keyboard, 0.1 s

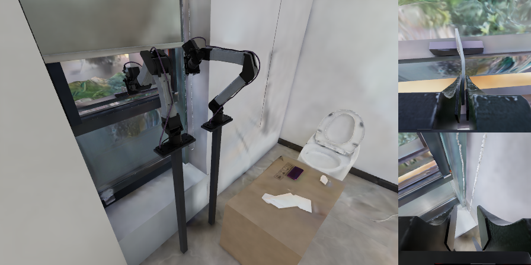R -56 299 1212, -24 41 88, 97 0 26, 34. L -451 405 1170, -62 26 74, 76 0 65, 5. Camera 1572, 0 52 85, 100 0 0

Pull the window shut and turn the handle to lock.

L> d5 s5 x5
